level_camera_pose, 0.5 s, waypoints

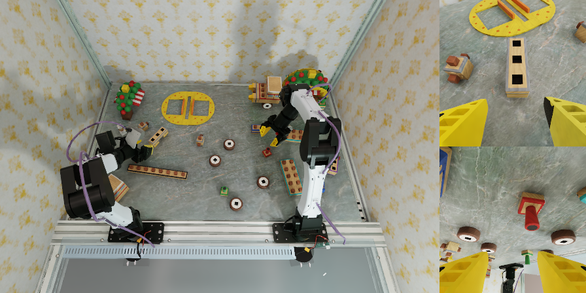R 209 862 525, -42 87 -27, 61 4 -79, 50. L -311 887 513, 45 57 69, 84 -2 -54, 58. Camera 954, 1 87 49, 100 -1 0
R552715381458587473561504421050 L422722378545557569584498446058

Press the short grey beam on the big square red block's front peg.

R552716381458587472561504421050 L426722383548551571583498445058
